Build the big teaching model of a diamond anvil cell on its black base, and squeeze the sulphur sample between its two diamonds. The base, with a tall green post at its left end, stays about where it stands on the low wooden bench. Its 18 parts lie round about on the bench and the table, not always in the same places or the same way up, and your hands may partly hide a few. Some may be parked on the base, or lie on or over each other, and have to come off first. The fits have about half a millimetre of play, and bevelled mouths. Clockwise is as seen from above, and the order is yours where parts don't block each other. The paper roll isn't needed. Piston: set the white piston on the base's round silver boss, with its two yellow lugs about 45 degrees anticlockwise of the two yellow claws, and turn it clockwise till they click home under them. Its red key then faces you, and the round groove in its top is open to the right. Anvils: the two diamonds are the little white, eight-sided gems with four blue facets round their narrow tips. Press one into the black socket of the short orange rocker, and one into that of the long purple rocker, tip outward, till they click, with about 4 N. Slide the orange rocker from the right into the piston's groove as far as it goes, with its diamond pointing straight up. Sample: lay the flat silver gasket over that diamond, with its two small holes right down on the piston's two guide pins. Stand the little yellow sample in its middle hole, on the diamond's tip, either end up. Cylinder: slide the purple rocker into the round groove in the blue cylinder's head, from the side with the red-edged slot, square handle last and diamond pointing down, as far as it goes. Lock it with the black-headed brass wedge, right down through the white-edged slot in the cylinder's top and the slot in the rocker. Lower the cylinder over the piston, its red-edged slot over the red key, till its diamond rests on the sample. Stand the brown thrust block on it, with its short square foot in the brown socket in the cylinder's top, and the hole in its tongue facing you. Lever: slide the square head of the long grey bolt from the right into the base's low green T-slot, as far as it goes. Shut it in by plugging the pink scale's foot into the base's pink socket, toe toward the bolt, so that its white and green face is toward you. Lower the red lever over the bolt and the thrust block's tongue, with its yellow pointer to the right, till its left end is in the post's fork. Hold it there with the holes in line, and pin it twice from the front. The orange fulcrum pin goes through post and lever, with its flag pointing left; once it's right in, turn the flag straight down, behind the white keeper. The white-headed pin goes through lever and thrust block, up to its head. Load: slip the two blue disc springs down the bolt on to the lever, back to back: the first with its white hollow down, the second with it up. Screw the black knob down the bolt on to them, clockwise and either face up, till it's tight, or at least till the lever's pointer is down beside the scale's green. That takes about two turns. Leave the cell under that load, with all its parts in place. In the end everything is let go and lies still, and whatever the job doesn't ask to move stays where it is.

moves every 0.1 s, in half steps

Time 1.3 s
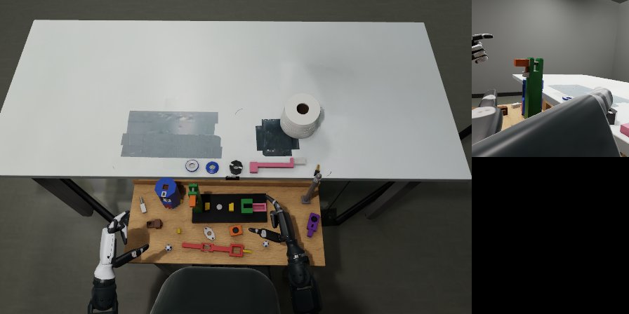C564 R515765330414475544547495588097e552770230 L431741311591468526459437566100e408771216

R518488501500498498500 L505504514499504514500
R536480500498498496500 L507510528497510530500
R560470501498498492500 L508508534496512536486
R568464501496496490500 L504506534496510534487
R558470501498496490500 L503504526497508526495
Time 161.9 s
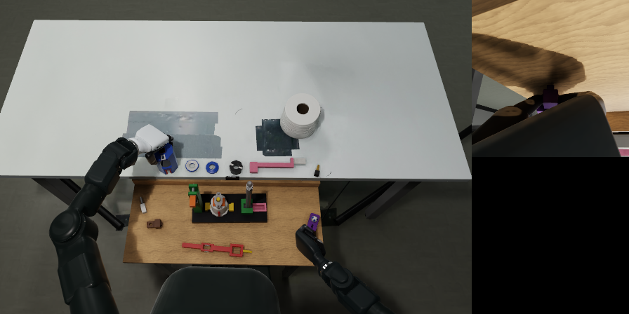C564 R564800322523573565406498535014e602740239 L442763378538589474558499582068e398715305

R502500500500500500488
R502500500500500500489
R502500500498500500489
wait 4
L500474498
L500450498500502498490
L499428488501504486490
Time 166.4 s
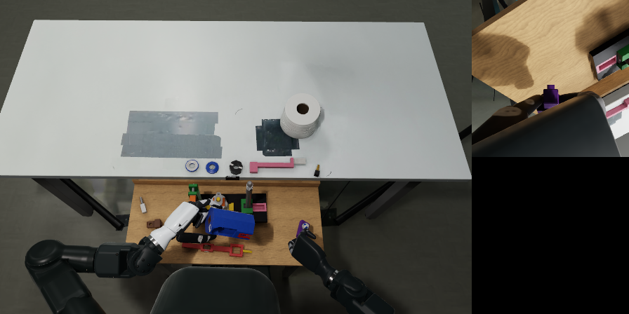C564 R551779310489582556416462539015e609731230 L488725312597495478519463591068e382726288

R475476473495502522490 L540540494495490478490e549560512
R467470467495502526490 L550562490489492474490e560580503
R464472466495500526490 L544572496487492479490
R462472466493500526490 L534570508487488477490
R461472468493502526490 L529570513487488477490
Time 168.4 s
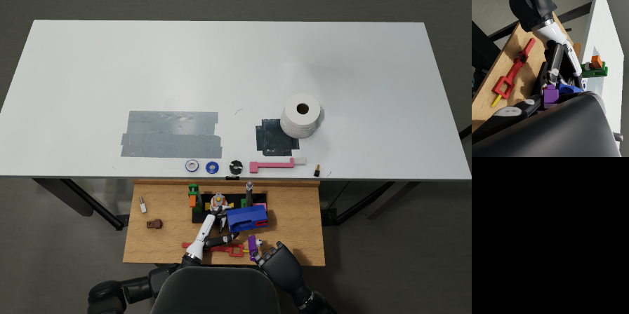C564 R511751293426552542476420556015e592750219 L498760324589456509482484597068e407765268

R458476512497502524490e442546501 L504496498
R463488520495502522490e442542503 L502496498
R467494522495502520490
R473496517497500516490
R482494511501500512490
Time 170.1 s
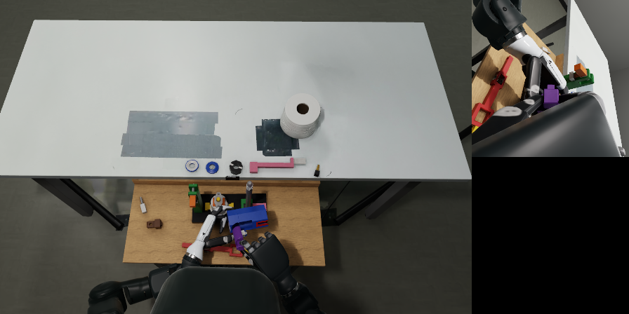C564 R502751301418539542492420559015e579760222 L498760324589456509482483597068e408765268

R498496510
R500498504
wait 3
R498502500
R498504498500500502490
R496506504
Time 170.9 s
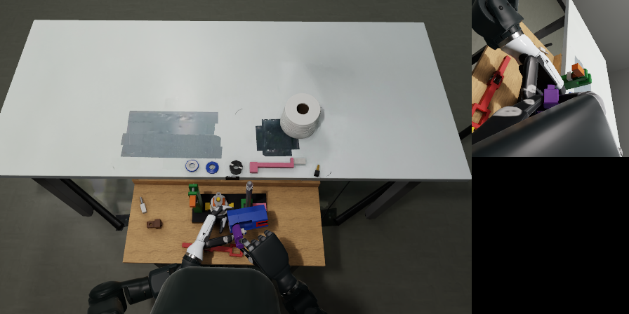C564 R501751302418538542492419558015e578761223 L498760324589456509482483597068e408765268

R496510508
R497510512
R495506512
R496504508
R496500502
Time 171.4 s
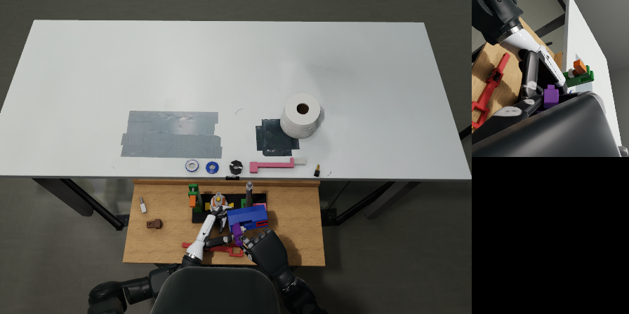C564 R501753304418539542492419559015e577761224 L498760324589456509482483597068e408765268

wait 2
R500502502
R500504506502500502490
R500506508
R499508512
R497508512
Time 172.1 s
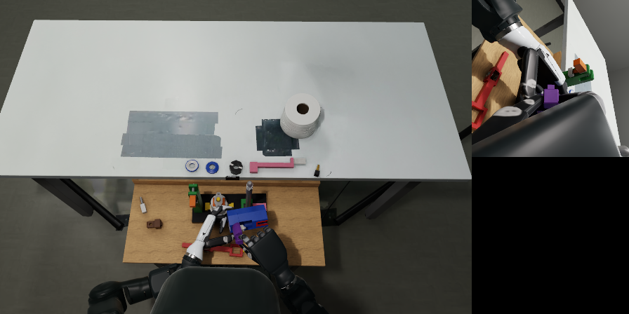C564 R501755305418537543493419558015e577761225 L498760324589456509482483597068e408765268

R497508512
R495506512
R495508512
R495508512
R496504508
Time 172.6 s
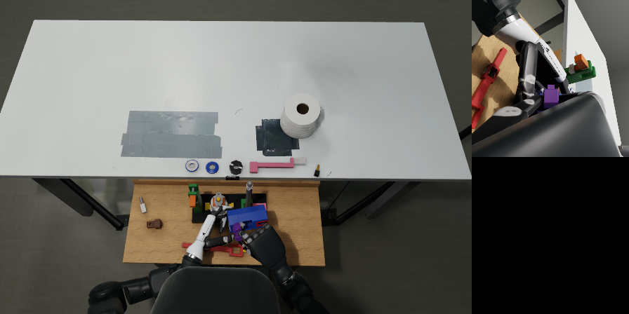C564 R501757308418538543493419558015e576762227 L498760324589456509482483597068e408765268

R496504508
R496506510
R497506512
R497506512
R495508512
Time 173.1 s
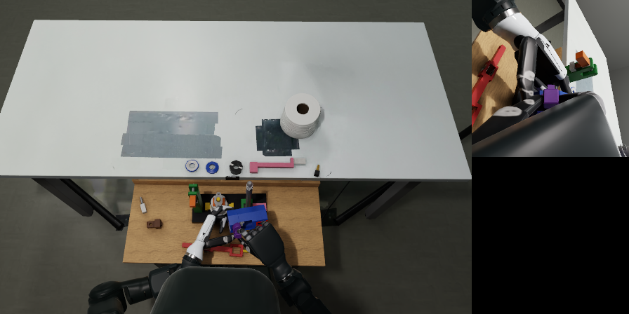C564 R500759311418538543493419558015e575763229 L498760324589456509482483597068e408765268

R495508514
R497508514
R496504510
R498502506
R498500504500502500490
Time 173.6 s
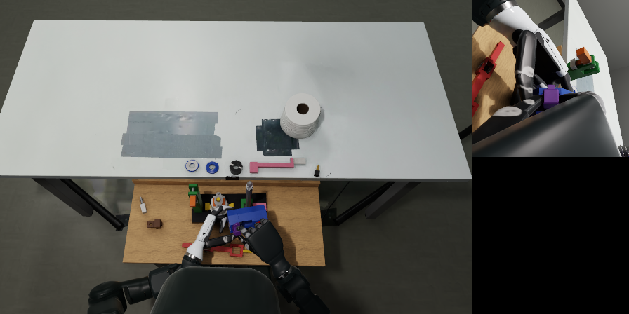C564 R500760313418537543493419558015e574763231 L498760324589456509482483597068e408765268

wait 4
R502500502
R506500504
R506500504500500498519
R504500502500500498519
R502498502500500500515
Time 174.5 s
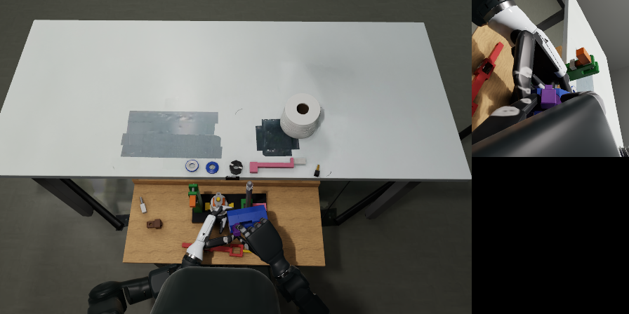C564 R499760313418537543493419558023e574763231 L498760324589456509482483597068e408765268

R504500502500502500505
hold
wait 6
R505486480
R510472460
R527472467499502484500
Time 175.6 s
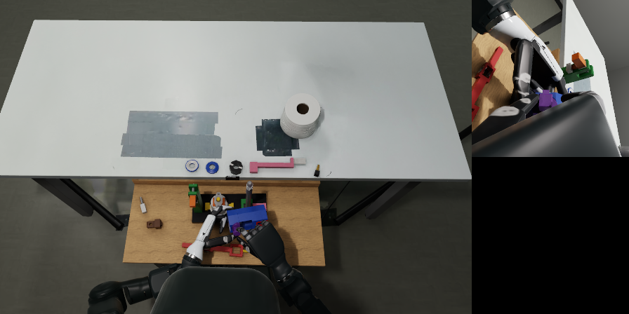C564 R500757310418539543492419558024e576762229 L498760324589456509482483597068e408765268

R543482484498504466500
R554486504502506460500
R557488515504506460500
R557494521504506460500
R555494524504506458500
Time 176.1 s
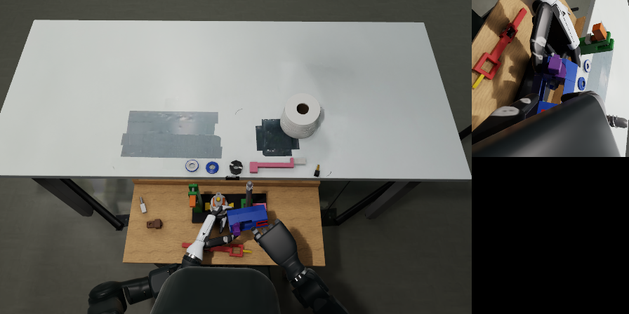C564 R512755310435561546473425561024e586756231 L498760324589456509482483597068e408765268

R553494524504504458500
R551494526504504460500
R551494530504504460500
R551494530502504458500
R549494530504504458500 L500484492505506514490
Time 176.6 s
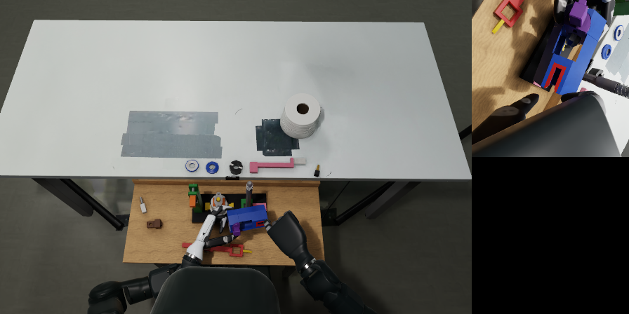C564 R527756317465580549451440563024e595748241 L498760323590457508483483597068e407764269

R547494530506504460500e520470541 L499466484507512528490
R549498530504504460500 L495448480512516534490
R549500530502506460500 L493442484512516536490
R549498532502506458500 L493444484512516536490
R547496532502504460500 L491442486514518535490
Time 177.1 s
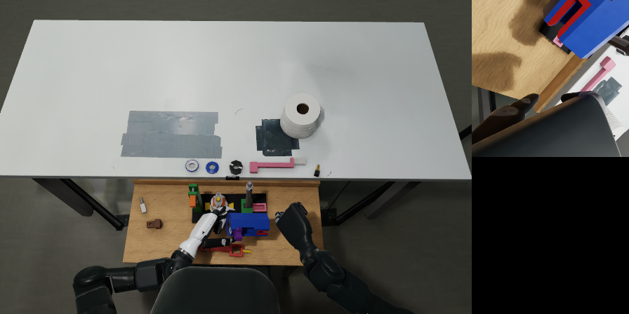C564 R539756322496586551437459566024e599741250 L499751318599484494502476597068e399751279

R548496534504504460500e520450553 L490440490514516535490
R550498536504506458500e520446553 L488436497518518539490e495298650
R552496536502506458500 L484426509522520541490
R552490540504506458500 L481424515522520541490
R550494536502504458500 L475436533522516539490
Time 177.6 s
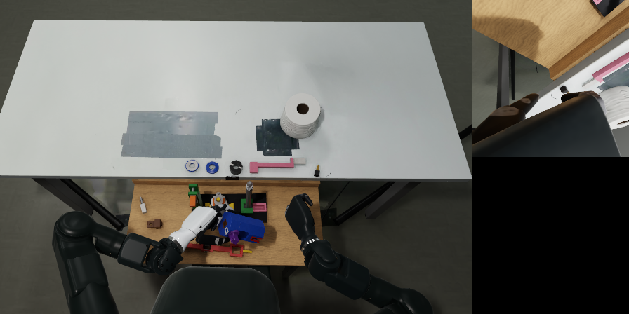C564 R551757329528582550430482569024e601732260 L497742315597516479524474594068e397713304

R548498534502504460500e506450550 L472450545522516537490
R541498532502506466500e506448548 L468468555520514537490
R539490532505506468500 L465478562518510537490e508370504
R523484525505502482500 L467482566518510537490e520376503
R505492512502500494500e505470522 L473480565518512537490
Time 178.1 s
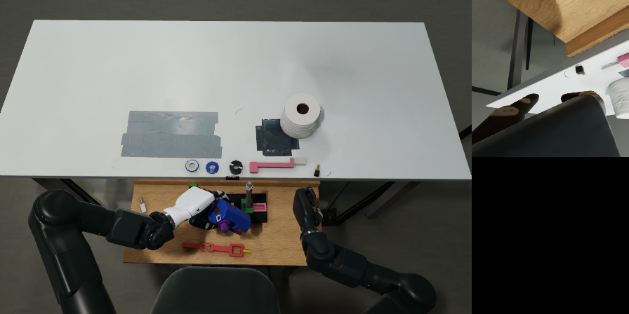C564 R559757334548573549430497572024e602725267 L491740323582547467547478586068e399684307

Re507468520 L477478567518512535490
R502494506 L479480569518512535490
R504492506 L487482567516512535490e556412499
L497484564516512535490e574414503
Re504478510 L503490562516514537490
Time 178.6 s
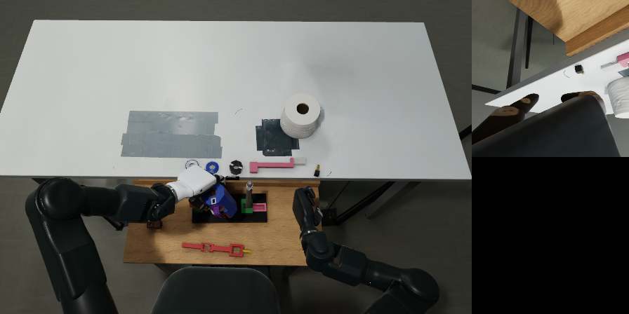C564 R559756334548572550430497572024e603721269 L487741333562570464561487578068e408667307

Re505476512 L505498562516514535490
R502496504 L502498544511508522490
R500494504 L501508530511506518490e550478504
L499518520509506520490e552482506
L501520522509506522490
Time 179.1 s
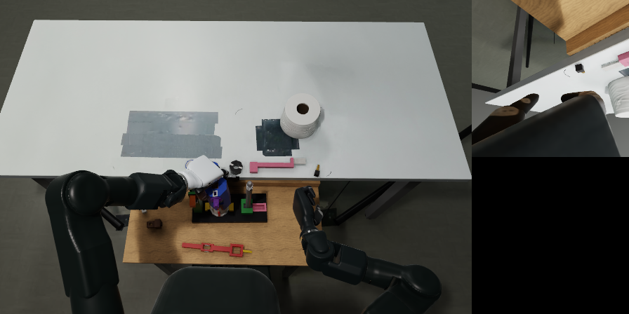C564 R559756335549572550430498572024e603719271 L487746340539584464571497570068e422661309

L503510516507504514490
Re502484506 L499506516506502508490
Re502484506 L497508514506500504490
R502496502 L495510516504498502490
R500496502 L495514514
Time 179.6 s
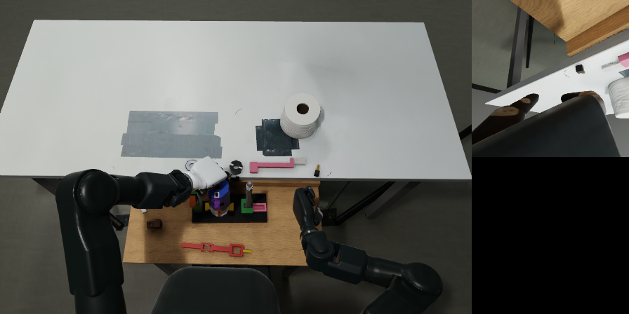C564 R559756335549572550430498572024e603717272 L487749340534587464574500568068e426661310

L495514514504496502490
L495512512504498504490
L497504514
L497500514
L495496514
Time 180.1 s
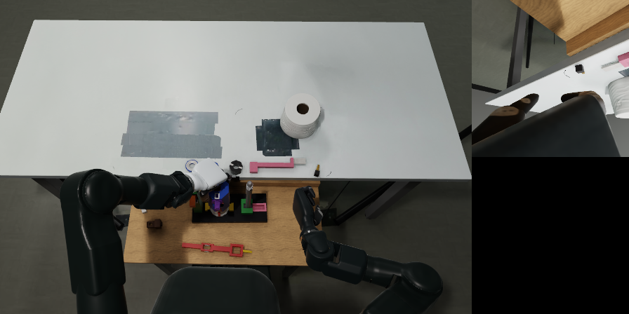C564 R559756335549572550430498572024e603717272 L487751340532587464574501567068e427663310

L495496514
L495496514
L495496514
L496498510
L498500506
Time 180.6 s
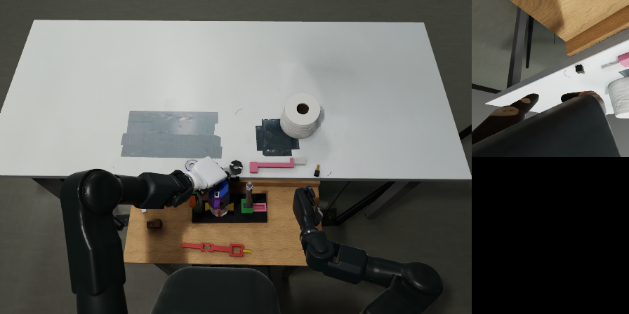C564 R559756335549572550430498572025e603717272 L487751341532588465574500568068e427663310

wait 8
L500504502
L498510504502498500490
L498514504
L498516500
L500516498
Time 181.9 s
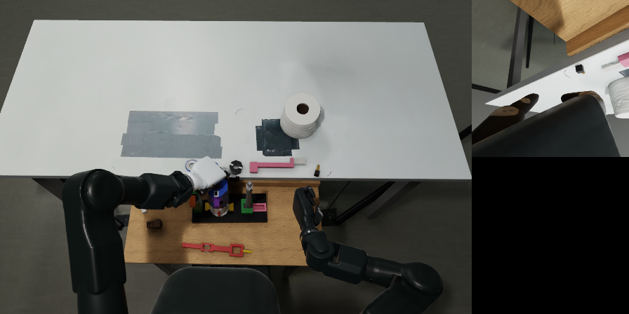C564 R559756335549572550430498572025e603717272 L486753343533588467572499569068e427665311

L500516500
L500516500
L500518498
L502518498
L502518498
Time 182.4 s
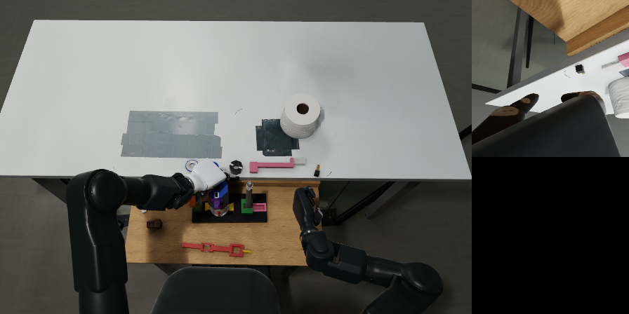C564 R559756335549572550430498572025e603717272 L487757343533588467572499569068e427668312

L500518498
L500516498
L500510498
hold
hold
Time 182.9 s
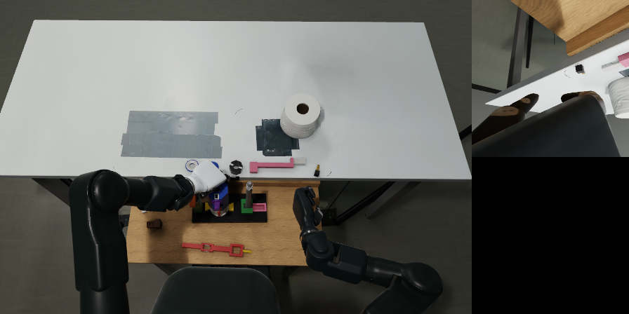C564 R559756335549572550430498572025e603717272 L487759343533588467572499569068e428670313

hold
L502506500
L502512500
L500516498
L500518498
L500518498
L500518498
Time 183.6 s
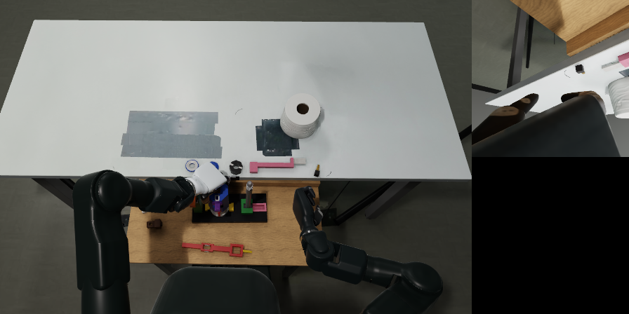C564 R559756335549572550430498572025e603717272 L487763343533588467573499569068e428672314

L500516500
L502516500
L502516498
L500516500
L500516500
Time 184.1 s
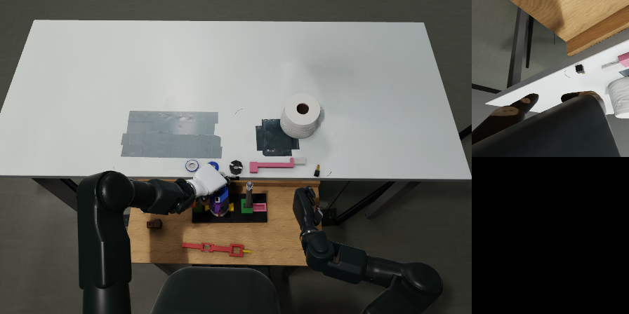C564 R559756335549572550430498572025e603717272 L487766343533588467573499569068e429676315

L502518498
L502518498
L502514500
L502514500
L502514498
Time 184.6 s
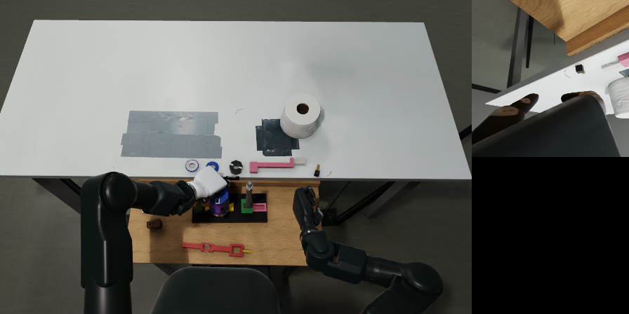C564 R559756335549572550430498572025e603717272 L487770343533588467572499569068e429678315

L502508498
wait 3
L498504498
L492506496498500502490
L494504496498500502524
L494504498498500502524
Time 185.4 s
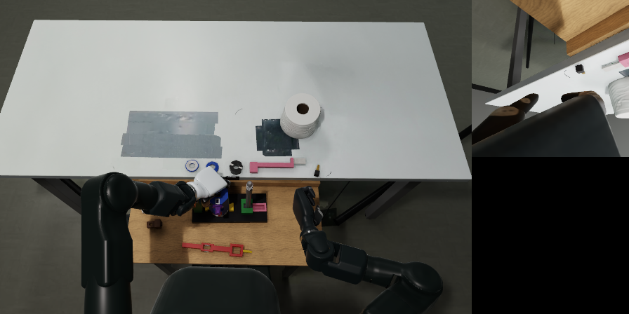C564 R559756335549572550430498572025e603717272 L487770343533589467573499569075e429679315

L496504498498500500515
L496504496
L496504494
L496504494
L496504496
L498502496
L500502496
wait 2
R509508520500488498500 L498472502
R516514539502478496500 L496444506
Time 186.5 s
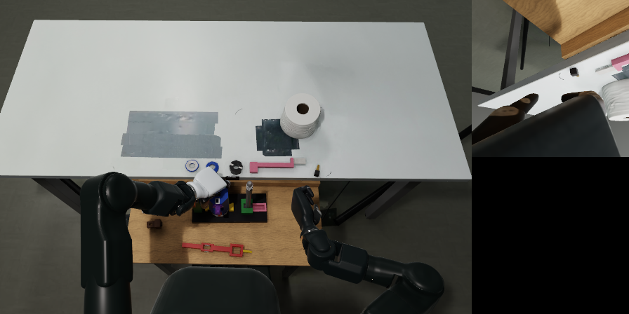C564 R558758337545573552426497567025e604716271 L486769342532588465573501569082e429678315

R533518557504474492514 L506436494494510498500
R537520562504472490514 L515444479488520495500
R537522562502472490509 L526468457486526495500
R535520559502474492500 L532486449488526495500e484504499
R526512545502482494500 L528496457492522496500e484514503
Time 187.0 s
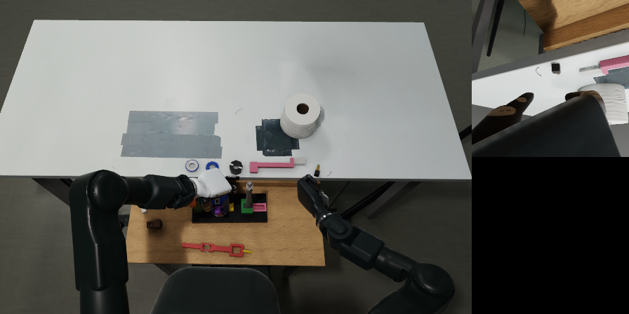C564 R564763351534569564411501546035e606711270 L490760333526583451584505554082e427671313

R522516545502482494500 L522496447492522492500
R514520551504474494500 L513496437492526494500
R514518545502480494500 L507496444494522496500
R510518540502482496500 L482482461500520496500e460494492
R506518542502478496500 L457468468504520496500e433486481
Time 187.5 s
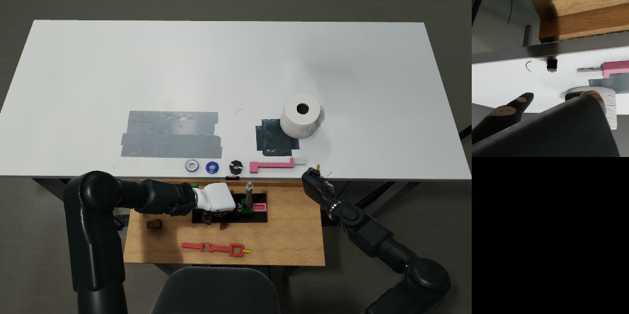C564 R568767360525567569405504531035e605711273 L490759321518580443593504536082e424672313

R510524544502478496500 L441460475506518494500
R510526540502480496500 L435460485510514496500
R504528534502480496500 L432458495516512499500
R501532530502480496500 L430458501518510499500
R497520520500488498500 L456470502512506497500e441490471
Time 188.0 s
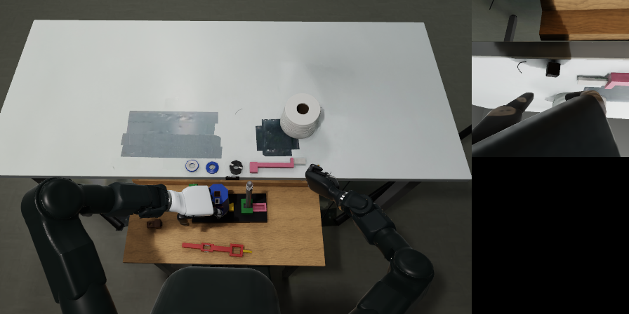C564 R572774369514566574401507513035e599715279 L473751316511586449598500522082e406665305

R496522510 L454472508514500499500e436496467
R492524504 L444468509520500501500
R496530504 L430464509524500503500
R494522500 L427466515528494507500
R494516496 L427470519530490509500e425492439
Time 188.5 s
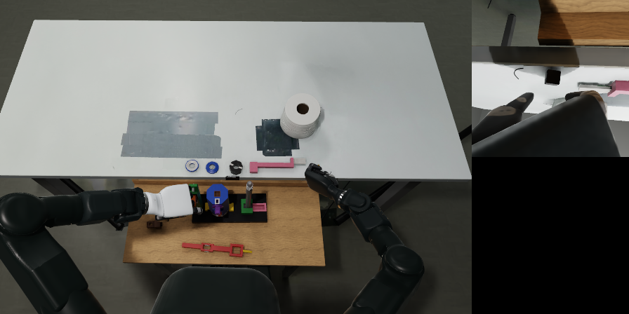C564 R572777371514565574401507512035e596718281 L459746318506594466598501520082e392662296

R494508496e498516492 L441476515524490507500e436504449
R496506498e498516492 L443482519526486505500
R498508496 L435488523530484509500
R498510494 L457492514518488505500
R498504498 L457498516518484507500e465520472
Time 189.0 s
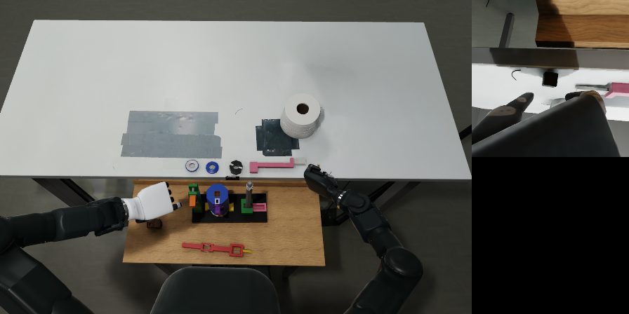C564 R571778371513565575401507511035e595719280 L446744322502599486595502530082e380663286

L451502526527482511500e463530474
L445512526527476511500
L445522524525474511500
L455528524523474513500e451608482
L461532524521472511500
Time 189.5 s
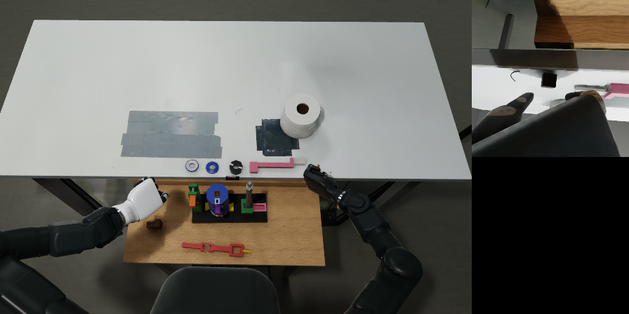C564 R571778371513565575401507511035e595720280 L435747331489599511589505546083e373675282

Re500512494 L463540524520466509500
Re500512492 L463548522518466509500e477662485
L474542511510474504500
R500504496 L482544505506478502500
L484538507508480504500e506588498
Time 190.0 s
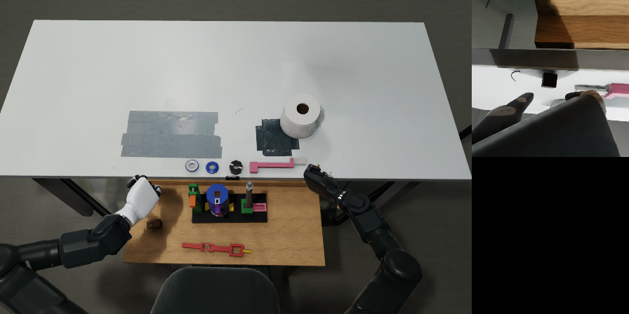C564 R571778371513565575401507511035e595721279 L428753337478595522577503564083e369700280

L492530508508484504500
L494530506504486502500
L496522508504490502500
L496514510506490502500
L496514510504490502500e510550496
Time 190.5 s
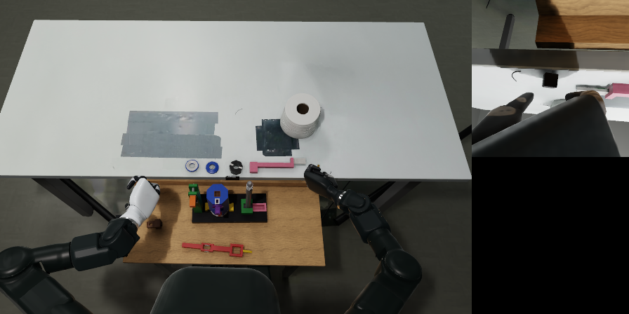C564 R572778371513565575401507511035e595721279 L426757340471592526570502571083e371712281

L496514510504490500500e512554493
L496516506504492500500
L498514500
L500508500
hold
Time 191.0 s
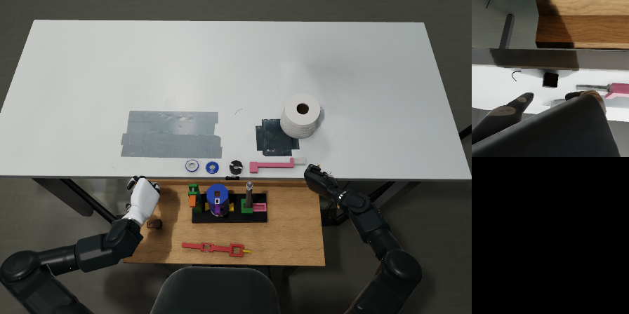C564 R572778371513565575401507511035e595721279 L426759341470592526567501574083e372718280

hold
hold
L502498502
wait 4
R500510502
R500518504502498500500
R500522506
R496516504
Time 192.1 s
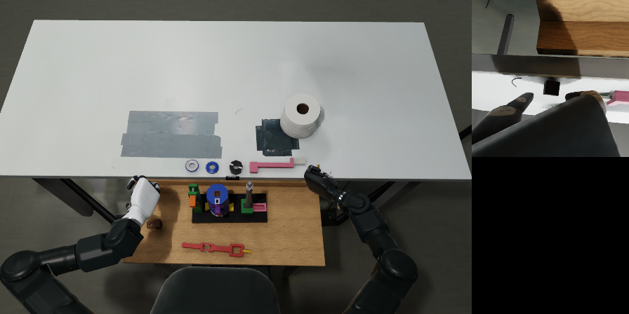C564 R572780371513565575401508510035e594723280 L426759341470592526567501574083e372718280

R496514504
R498512504
R502516504
R500516506
R498512504
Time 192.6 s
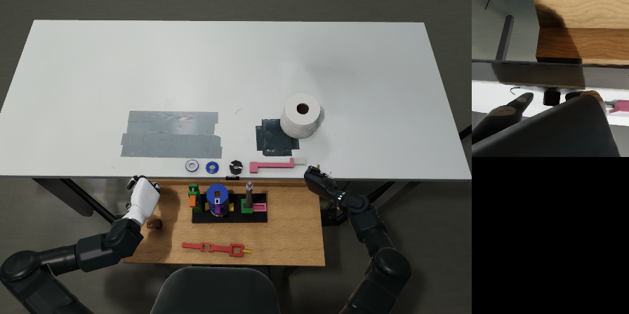C564 R573783372513565575401508510035e591725281 L426759341470592526567501574083e372718280

R496506502e492514498
R496502500e496512496
R498504498500500502462
R498506498498500500462
R498502500500500500487
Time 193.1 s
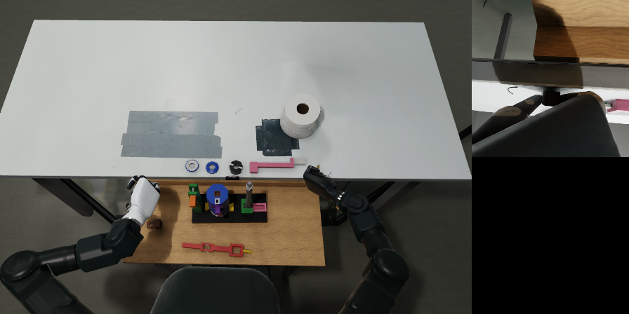C564 R572783373512564576401507510016e590726281 L426759341470592526567501574083e372718280

R500500500500500500488
R500500500500500500488
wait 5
R498474504500502502490
R496448510502502504490
R475440519509506512490
R463440532515512517490
R447456528515510519490
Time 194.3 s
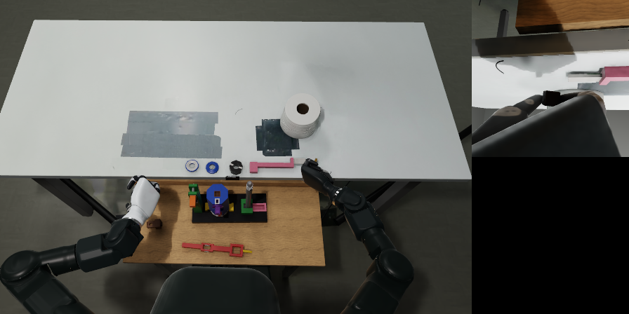C564 R567775376512562578401499516016e592725280 L426759341470592526567501574083e372718280

R429450527513512525490
R419436530513516531490
R417424528514516533490
R423422523512518534490
R429424517510518534490
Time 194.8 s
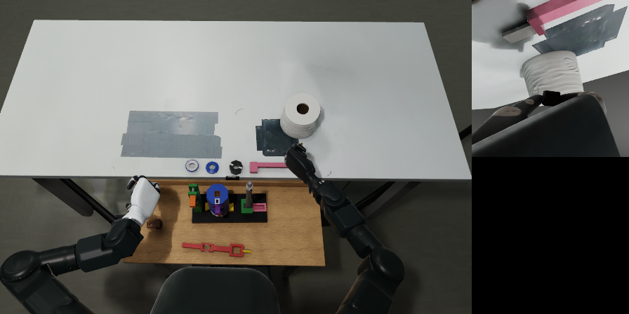C564 R551759382510555583409472530016e587728282 L426759341470592526567501574083e372718280

R431422515508518536490
R434422511504518536490
R434420509502518536490
R436422503500516536490
R438424499498516536490
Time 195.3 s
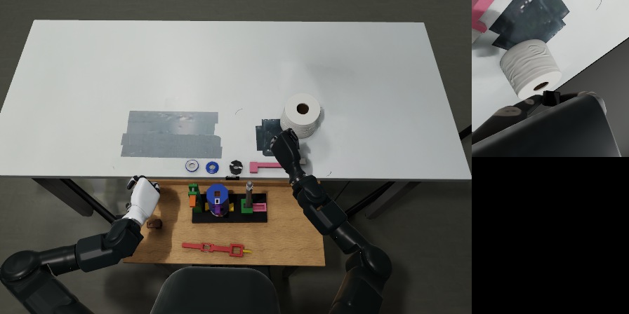C564 R538744384509558581428447546016e581731285 L426759341470592526567501574083e372718280

R440432495496516536490
R442436491494514536490e453516520
R441444487490512535490
R441450483488512537490
R439458479486512535490
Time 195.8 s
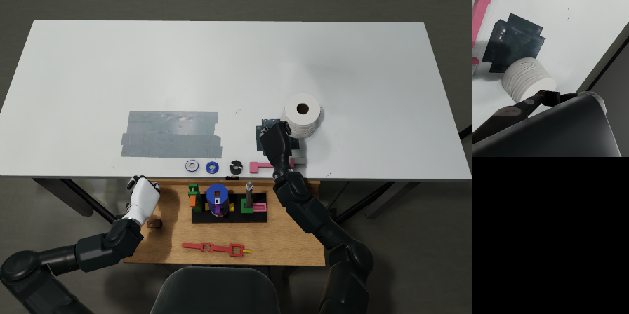C564 R527733380503568573454436561016e571734290 L426759341470592526567501574083e372718280

R437462475486510535490
R435470471484508535490
R436478467482508535490
R434490461477506533490
R432500455475504531490
